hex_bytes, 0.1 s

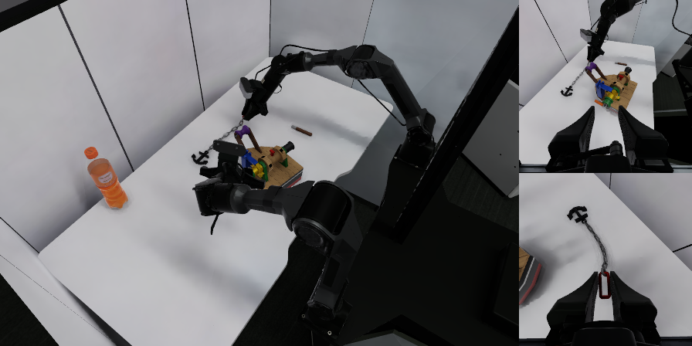R -49 859 948, -56 81 -19, -33 -1 94, 18. L -53 728 589, 22 58 78, 96 1 -28, 39. Camera 937, 0 78 62, 100 0 0

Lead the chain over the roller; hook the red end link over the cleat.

8817BD7C774D8248DEF9C80080080080080080099F
